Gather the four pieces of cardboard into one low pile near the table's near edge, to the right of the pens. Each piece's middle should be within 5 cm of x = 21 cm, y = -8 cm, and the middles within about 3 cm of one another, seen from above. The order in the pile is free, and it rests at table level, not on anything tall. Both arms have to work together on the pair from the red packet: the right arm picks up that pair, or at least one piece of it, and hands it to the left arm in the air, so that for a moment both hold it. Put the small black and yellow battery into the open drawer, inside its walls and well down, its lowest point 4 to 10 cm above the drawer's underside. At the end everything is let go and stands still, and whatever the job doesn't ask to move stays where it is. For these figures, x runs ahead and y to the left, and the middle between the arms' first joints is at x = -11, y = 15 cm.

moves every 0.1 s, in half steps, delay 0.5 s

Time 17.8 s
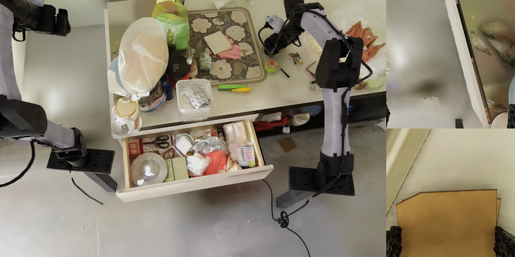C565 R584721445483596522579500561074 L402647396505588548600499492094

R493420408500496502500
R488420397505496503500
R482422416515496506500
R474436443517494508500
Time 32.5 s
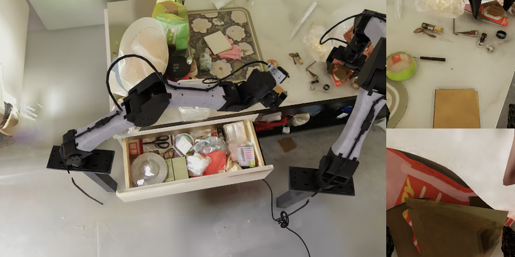C565 R645720416506600497585493447086 L574700390569545557564500423094

R499510504502500500490
R498510502500500500490
R496510501500500500490
R496510501500500502490
R496510501500500502490
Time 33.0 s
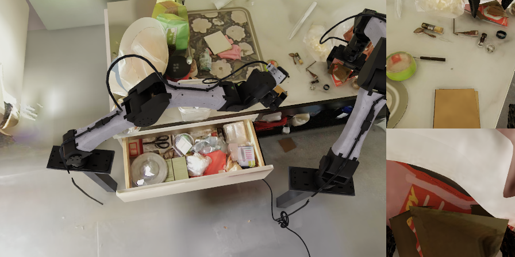C565 R645720417507600499584494447082 L574700390569545557564500423094

R496510501500500502495
R496510501500500502495
R494502497498500502495
R491496495498500502505
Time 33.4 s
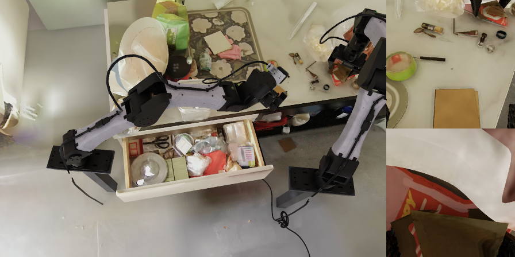C565 R646720417507600500584494447073 L574700390569545557564500423094

R482486486
R475476479496500503500
R468472472
R463468465494500503500
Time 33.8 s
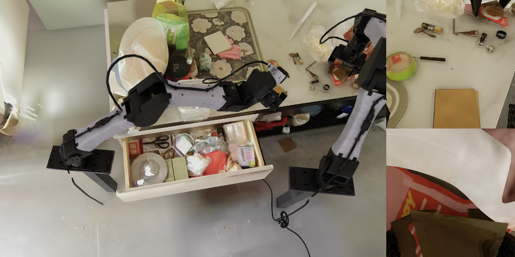C565 R646720417507600500584494447073 L574700390569545557564500423094

R461458469494498503500
R464446477
R469430482
R472414484498500502500
R457406482495502507500
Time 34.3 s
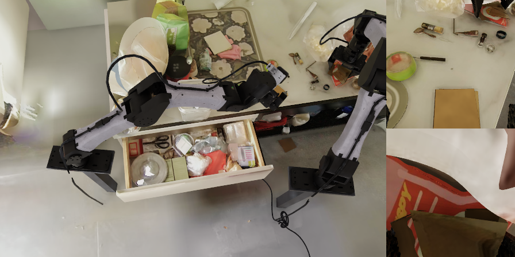C565 R645720415507600499584493445073 L574700390569545557564500423094

R443402484495504507500
R414410478493508509500
R390420467491512511500
R375428461493516511500
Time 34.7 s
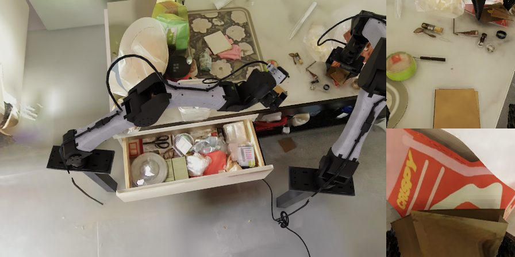C565 R642718412506600496584493446073 L574700390569545557564500423094

R369432459495520511500
R368444454495522511500
R370456447495524511500
R372464447493524509500
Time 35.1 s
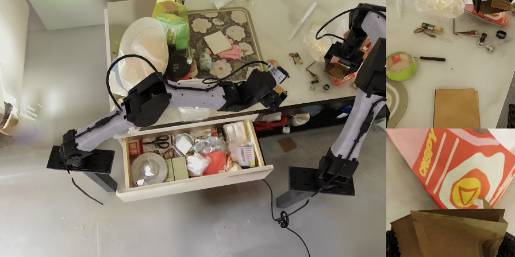C565 R637712412506600494583492444073 L574700390569545557564500423094

R374466451495526509500
R381464458497524508500
R389464457497524508500
R410464462499522508500
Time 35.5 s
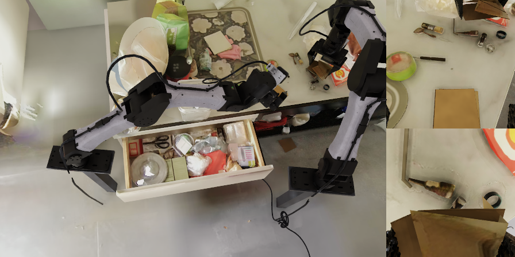C565 R617706408503600491579492439073 L574700390569545557564500423094

R425464466499518508500
R448466473499514508500
R461466479499510506500
R473466481501508506500
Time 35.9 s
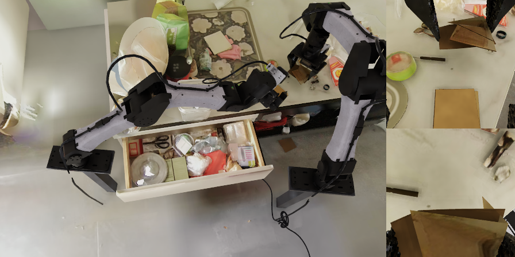C565 R598706403501599489573492433073 L574700390569545557564500423094

R479466483501504506500
R482466484501502506500
R482466484501500506500
R482466484501498508500
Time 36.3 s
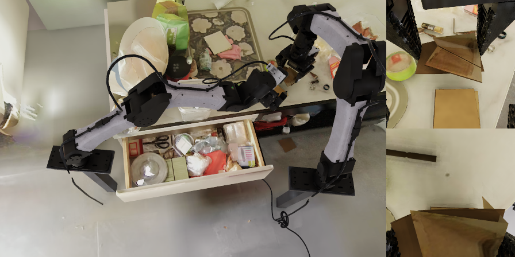C565 R588706401499599488568492427073 L574700390569545557564500423094

R484466484501498508500
R484466484501498508500
R484466484501498506500
R484466484501498506500
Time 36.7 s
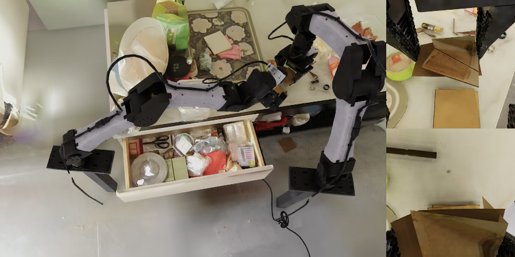C565 R587706400499599488566491425073 L574700390569545557564500423094

R484466484501498506500
R484466484501498506500
R484466484501498506500
R486470486499498506500
R492478485
R497490490
R497492494
R497492496
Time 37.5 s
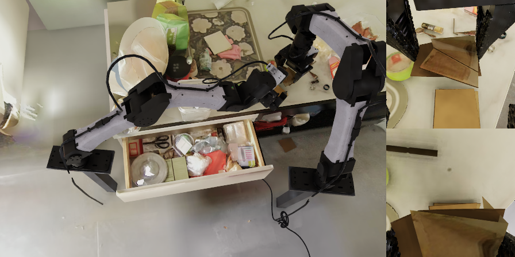C565 R587705400498599489566493425073 L574700390569545557564500423094

R498494498
R500494498
R500494498
R500494498
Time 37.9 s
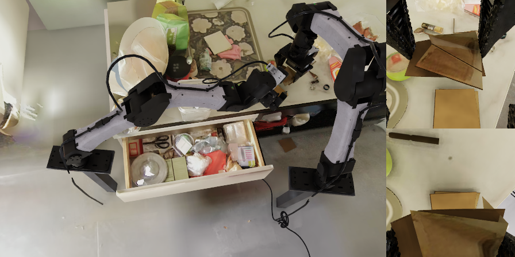C565 R585703399496599489566494426073 L574700390569545557564500423094

R498494498
R500494498
R498494500
R498494500
R498494500
R495494497
R491494493
R481494480
R471496468
R467500464
R468502470
R473504483
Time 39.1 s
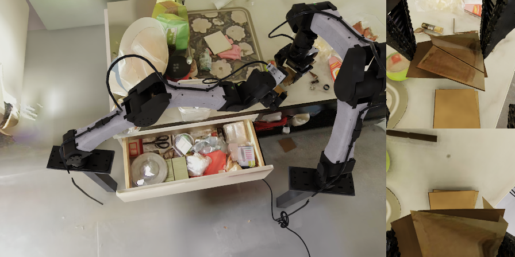C565 R585703398496599488567493426073 L574700390569545557564500423094

R481506491
R486504500504504501500
R490504503
R493504507
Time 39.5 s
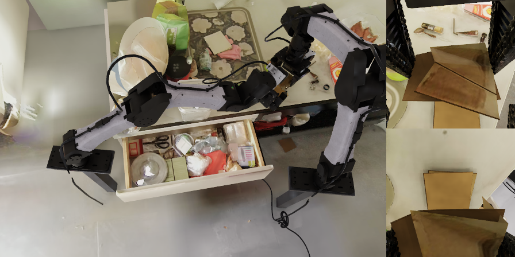C565 R581701393497599487568492427073 L574700390569545557564500423094

R495506507
R495506507
R495504507
R497504506
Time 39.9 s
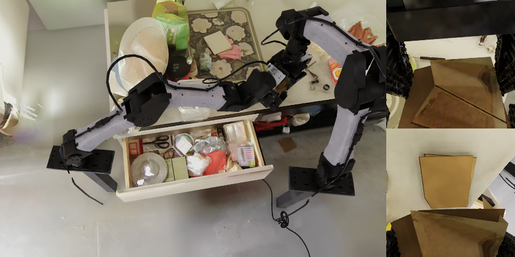C565 R578701390497599486567492426073 L574700390569545557564500423094

R497504506
R495504507 L500498498500500500495
R495504507 L500498500500500500495
R497504506 L500498500500500500490
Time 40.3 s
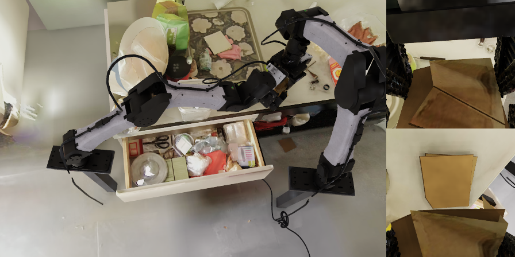C565 R578701390497599486566492426073 L574700390569545557564500423094

R497504506 L500498500498500500490
R497504506 L500498500498500500490
R495504507 L500500498498500500490
R497504505 L498504498498500502490
R498504502 L498504498498500502490
R500506502 L498504498498500502490
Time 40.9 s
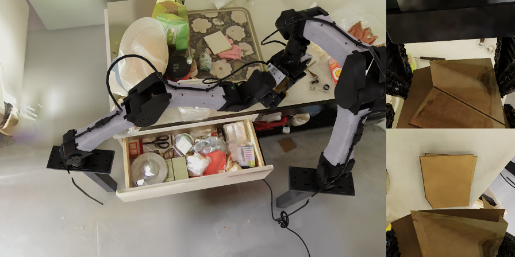C565 R578701390497599486566492426073 L574700390569545557564500423084

R500504502 L498504498498500502495
R500506502 L498504498498500502495
R500504502 L498504500498500502495
R500504502 L498504498498500502505
